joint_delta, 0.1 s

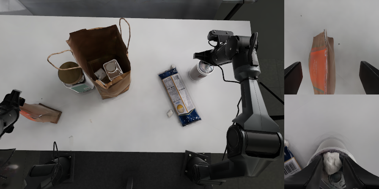R joints 11 116 -98 -1 66 0, 449 -331 133, 19 -2 -98, -8 -100 0, 27. L joints 3 62 -53 22 65 -71, 228 393 199, 28 37 -89, 92 -38 13, 69. Camera 194 -42 747, 17 -2 -99, 1 -100 2

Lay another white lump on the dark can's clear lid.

R502474503499495503502 L500500500500500500501
